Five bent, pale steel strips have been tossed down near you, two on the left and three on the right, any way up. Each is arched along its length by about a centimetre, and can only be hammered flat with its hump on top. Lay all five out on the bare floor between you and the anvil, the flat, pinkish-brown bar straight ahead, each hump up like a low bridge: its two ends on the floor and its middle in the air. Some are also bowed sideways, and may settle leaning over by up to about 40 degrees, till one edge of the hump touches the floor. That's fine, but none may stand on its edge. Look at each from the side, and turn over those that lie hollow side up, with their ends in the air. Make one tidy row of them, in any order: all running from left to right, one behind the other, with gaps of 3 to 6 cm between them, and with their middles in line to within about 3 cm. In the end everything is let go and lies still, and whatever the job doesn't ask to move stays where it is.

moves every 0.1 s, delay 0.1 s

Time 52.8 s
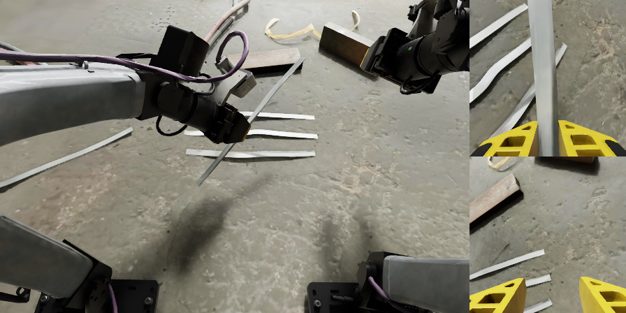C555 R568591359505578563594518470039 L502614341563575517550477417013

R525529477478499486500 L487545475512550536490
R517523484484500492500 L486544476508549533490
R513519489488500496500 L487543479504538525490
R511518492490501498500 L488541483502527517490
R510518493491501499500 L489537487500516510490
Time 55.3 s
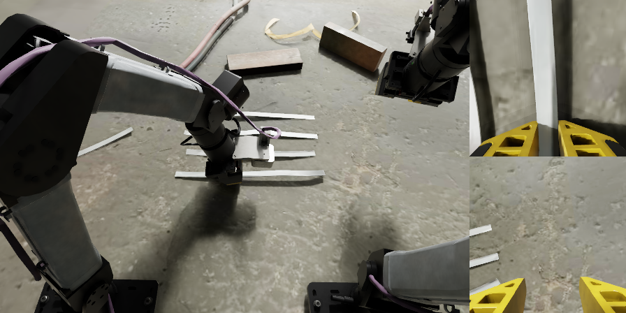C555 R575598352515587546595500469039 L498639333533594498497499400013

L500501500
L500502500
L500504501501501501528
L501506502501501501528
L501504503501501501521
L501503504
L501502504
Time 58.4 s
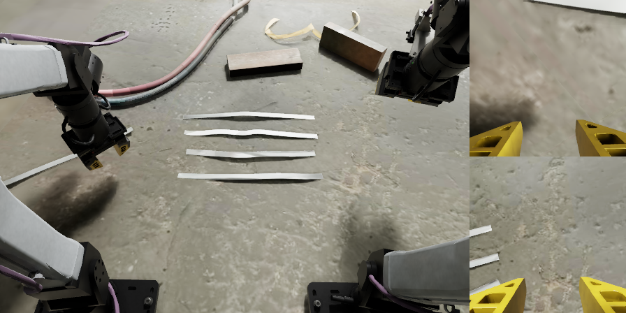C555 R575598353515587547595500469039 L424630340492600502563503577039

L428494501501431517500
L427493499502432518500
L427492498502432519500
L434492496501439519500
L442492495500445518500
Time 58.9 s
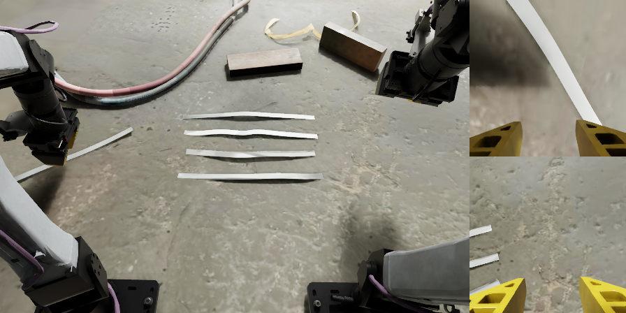C555 R575598353515587547595500469039 L398631344480598492485505599039

L459492492499460515500
L472492490497472512500
L484492488496483509500
L489492489496490507500
L491492490496494506500
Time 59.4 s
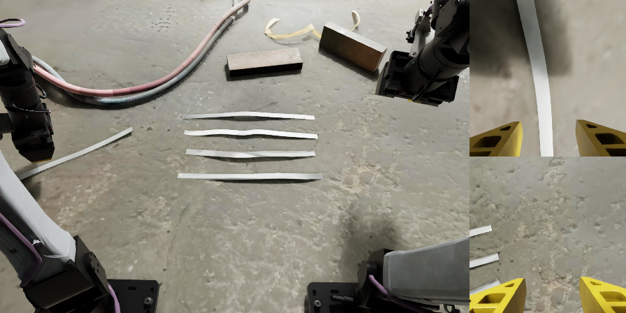C555 R575598353515587547595500469039 L390631345476596486453501588039

L491492490496496506500
L491492491496497506500
L490492491496497506500
L491493493497498505500
L493494495498498504500
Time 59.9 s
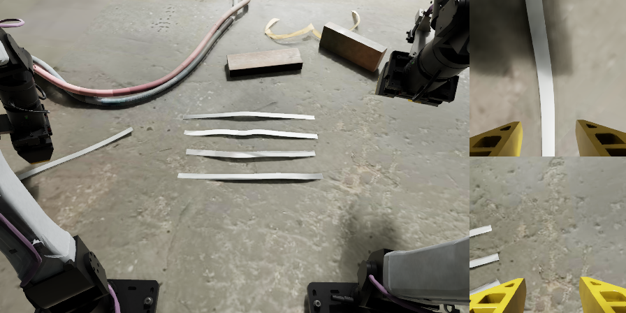C555 R575598353515587547595500469039 L388630343474595483450501587039

L496496498
L499497499
hold
hold
hold
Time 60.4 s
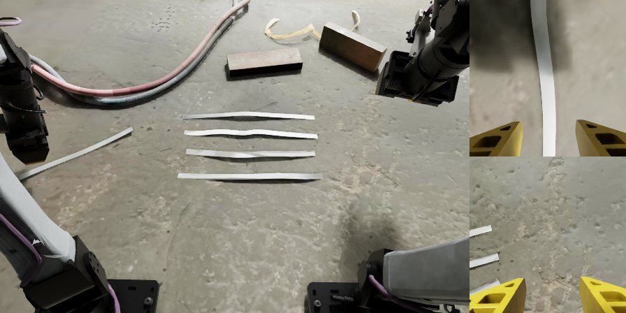C555 R575598353515587547595500469039 L387630342472594482449501586039

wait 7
L501504501
L501508501
L502521501
L503535501
L503538500
L501537501
L501529503
L501521502
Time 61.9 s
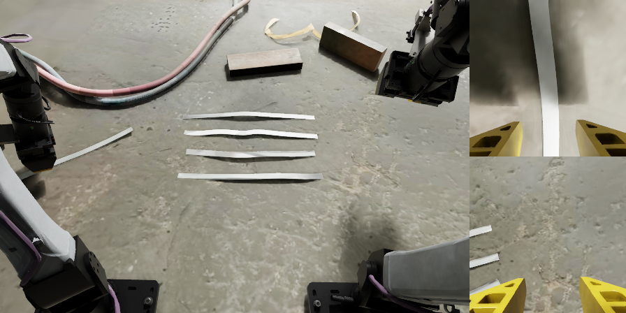C555 R575598353515587547595500469039 L387638342471594482449500586039

L501516501
L502514499
L503514498
L504514497498500498500
L504514497497500498500
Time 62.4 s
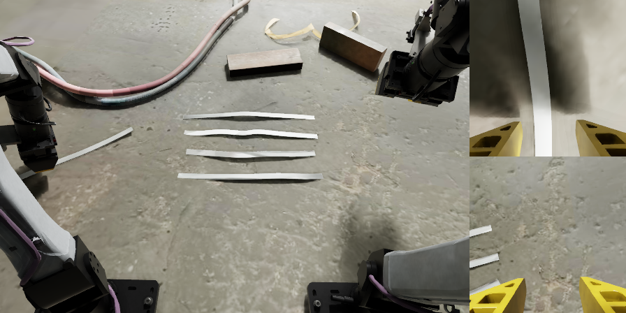C555 R575598353515587547595500469039 L387639343470594484449498586039

L504513497
L503509499499500499461
L502505500500500499461
L503504499500500499484
L503504498499500498488
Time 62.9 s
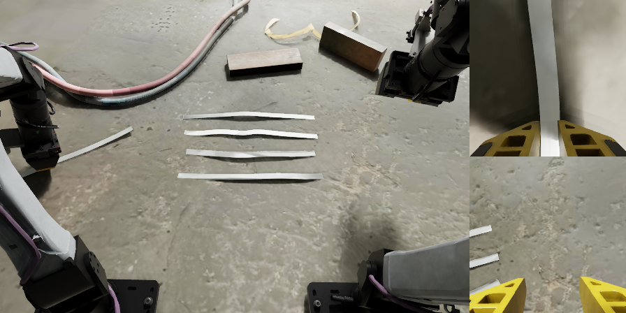C555 R575598353515587547595500469039 L387641343471594483449500586013

L503504498499500498488
L503504498499500498489
L503502498
L503501498
L503490498
L503479498
L503465498
L501452500
L500453502
L500459500
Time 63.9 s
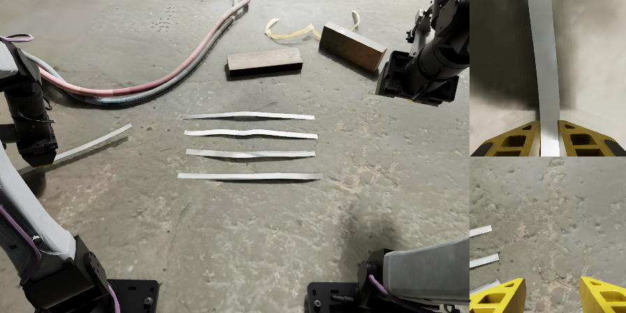C555 R575598353515587547595500469039 L387634343472594481449503586013

L502472498
L502480497
L501483499
L500483501
L499483502503500502490
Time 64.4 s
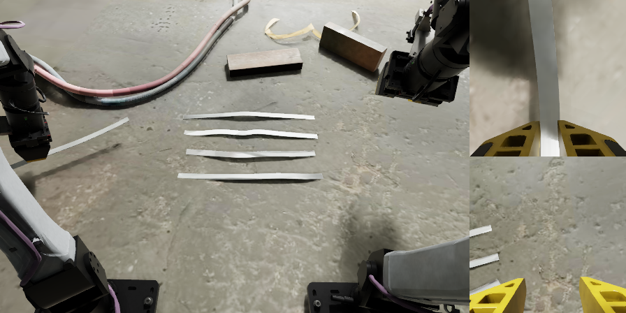C555 R575598353515587547595500469039 L388631342473594479449504586013

L499483502503500502490
L499484503503500502490
L499488503
L499494501
L500500499
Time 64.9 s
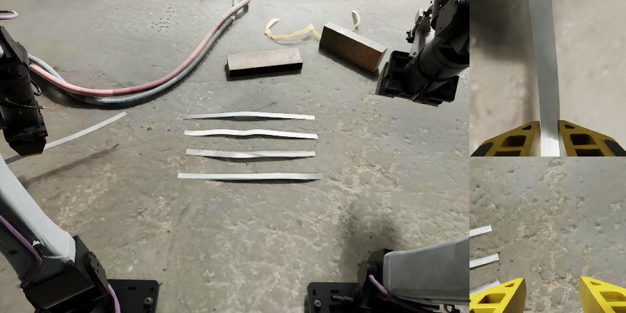C555 R575598353515587547595500469039 L387627343472594482448501586013

L500502499
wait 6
L504499501502501499490
L509497502504502498490
R495500500503501504525 L529487508515506495490
R490500500506501507525 L548477514525510492490
R475500500515503518513 L566466522535516488490
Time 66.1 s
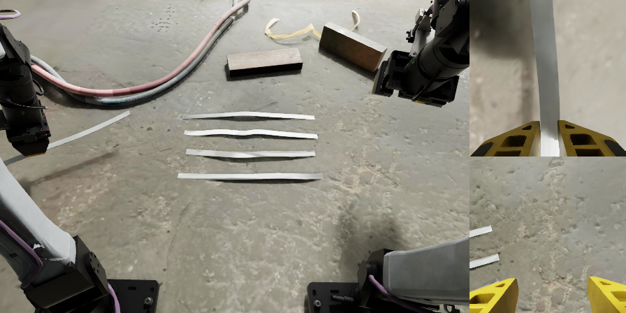C555 R574598353514586548595502468063 L394624342474596491452496588013

R462501500522504528500 L575460531542520484490
R450499503526503538500 L579461535544524481490
R444494508529502544500 L582464537543528479490
R441491512527498547500 L584469539543531479490
R439489513525494549500 L586472540543534479490
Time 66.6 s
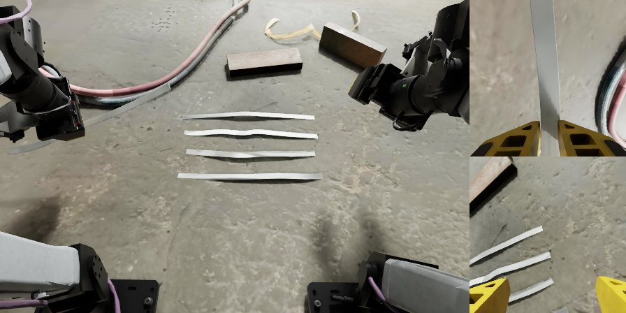C555 R558601350485570570582548469063 L425609348498591542472459587013

R438485513522488549500 L587474541544537479490
R436482511520484549500 L587472542545539479490
R435478508517478547500 L587468543547541479490
R435478506514474544500 L589462542549543480490
R437478503509470540500 L590457540551546480490
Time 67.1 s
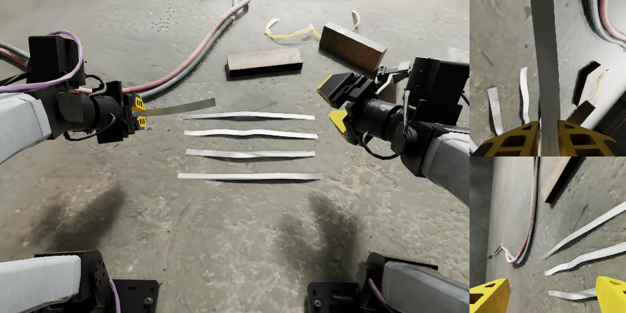C555 R536601353443535574542590489063 L457609356543563564493431572013

R438477499508468537500 L590455537552547481490
R442476496506466531500 L589452532553549481490
R445478492505466526500 L589448526554549482490
R459478490505472518500 L579446520552545484490
R471476492507479512500 L566442515550540485490
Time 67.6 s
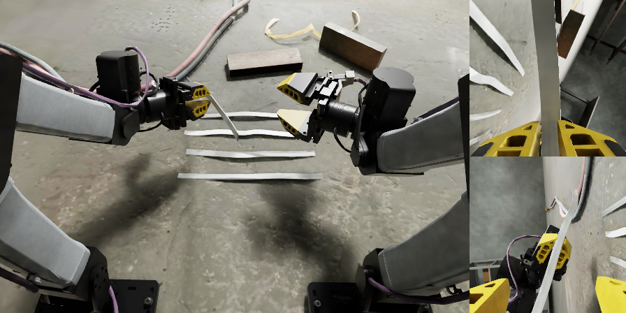C555 R515601354412507547505600494063 L490608367585526547504409542013

R484478494508487506500 L541447506541528489490
R491487496506493503500 L522460499531519492490
R487495499503495501500 L509473494521512495490
R482500503501497501500 L505483495516508497490
R471501509 L503488497513506498490
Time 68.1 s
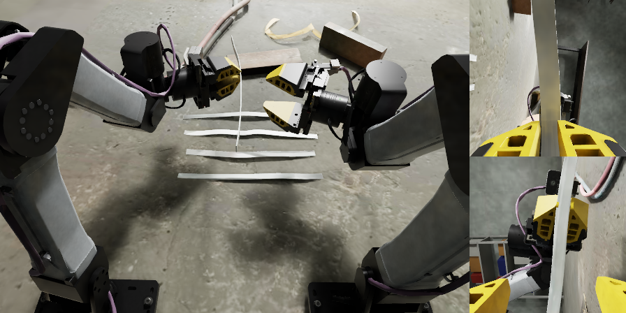C555 R510594353407500537500600501063 L500598369594507532501401517013

R465503514 L503489498512505498490
R468503516 L503490498511505499490
R475504517500503500500 L502490499510504499490
R487506514499504499500 L501490499509502499490
R494507511499504499500 L500492500507501499490
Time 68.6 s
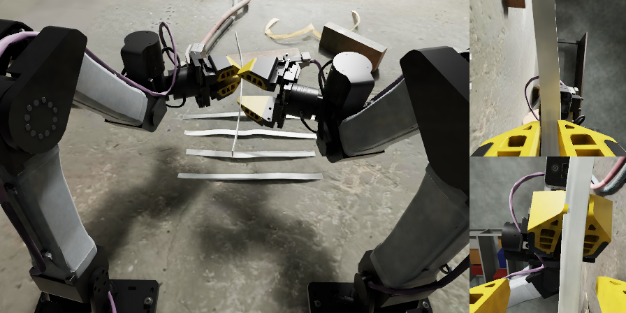C555 R498593356406498534499600502063 L501596369596504528501400509013

R497508507498503499460 L499496500504500499490
R496508505499502499460
R496508504499501499460
R496507504499501499475 L499502501
R497503503501501499486 L499505501497499501490
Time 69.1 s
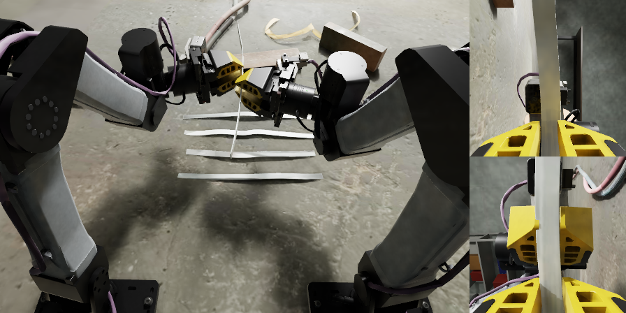C555 R498594357407499536500600501013 L501594368596501528500400504013

R497504503500501500487 L500504501
R497503503500501500488 L500504500
R497503503 L500504501
R498502502
hold
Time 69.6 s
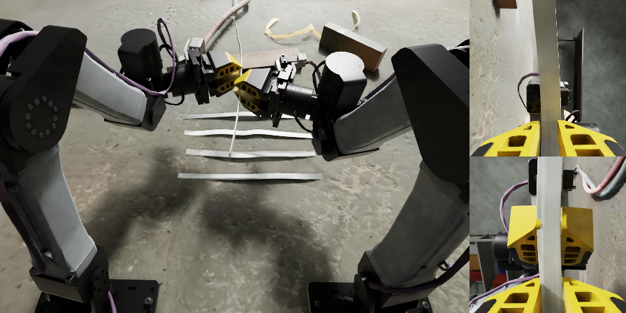C555 R497595357407500536500600500013 L500595369596502528500400506013

L502500499
L502500499
L502499498
L502499498
L501499498500501500529
L500499498500501500529
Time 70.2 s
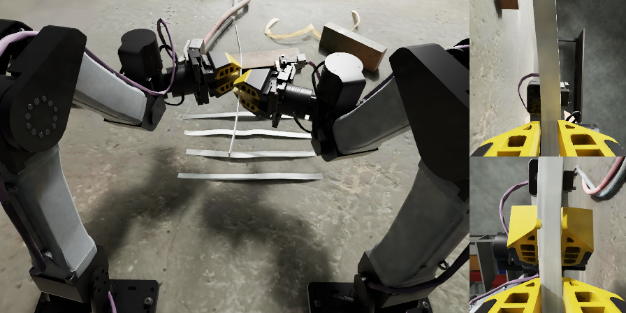C555 R497595358407500537500600500013 L500595369596502529501400506019

L499499498500501500521
R503497499 L496499500
R503497498 L486499498
R502497498 L478499496500499500500
R503498493505499495490 L461499491502492504500
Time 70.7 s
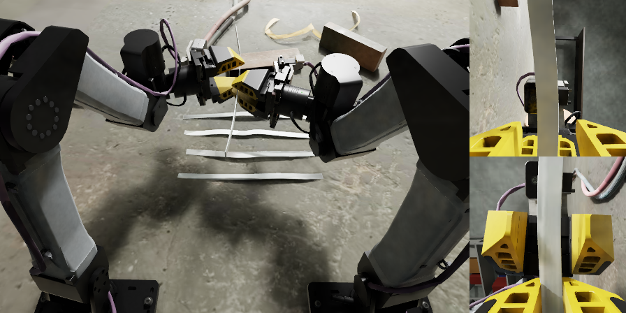C555 R496596358407500538500600500013 L500596368596503528501400507040

R504498489508501491490 L445497488505486507500
R506498482514502483490 L434493487509477516500
R508500475518503476490 L429494491511470525500
R509507471519502470490 L427502492508467534500
R510516470518500465490 L424513492503467541500
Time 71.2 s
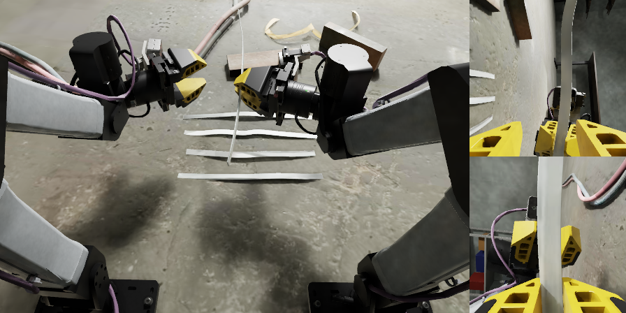C555 R498590353409508541518596521013 L478590364583514555519402496040

R510529469516497461490 L422525490495469547500
R510535468515493458490 L419532488489472551500
R510541468516488456490 L418528486484478555500
R511544466517484455490 L416523483481482557500
R512548464517478455490 L416521478475489558500
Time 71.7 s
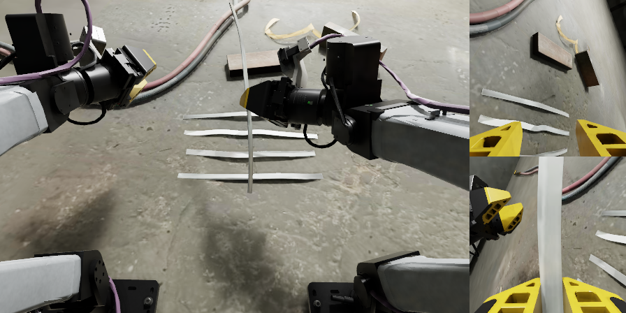C555 R501597344418539541556570545013 L451592363539552576570430512040

R514549463516474455490 L415520473470493557500
R515546463516468456490 L422521472467498551500
R515544463516464457490 L430521471465501545500
R515544462513459458490 L451519472472502531500
R516546461510456459490 L467513477480501520500
